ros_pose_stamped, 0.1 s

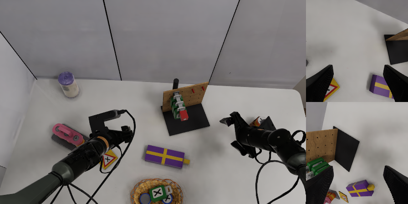R 393 -241 131, 44 37 -82, -66 -49 -57, 87. L 371 156 137, 59 -17 -79, 14 -94 31, 87. Camera 76 8 942, 46 3 -89, 5 -100 -1
right_pose: {position: {x: 0.3926, y: -0.2409, z: 0.1305}, orientation: {x: -0.855, y: 0.423, z: -0.118, w: 0.277}}
right_gripper: {position: 0.0874}
left_pose: {position: {x: 0.3708, y: 0.1560, z: 0.1366}, orientation: {x: 0.938, y: 0.116, z: 0.301, w: 0.130}}
left_gripper: {position: 0.0869}

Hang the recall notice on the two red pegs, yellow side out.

right_pose: {position: {x: 0.3943, y: -0.2490, z: 0.1282}, orientation: {x: -0.843, y: 0.447, z: -0.094, w: 0.284}}
right_gripper: {position: 0.0879}
left_pose: {position: {x: 0.3372, y: 0.1882, z: 0.1113}, orientation: {x: 0.947, y: 0.231, z: 0.222, w: 0.042}}
left_gripper: {position: 0.0878}
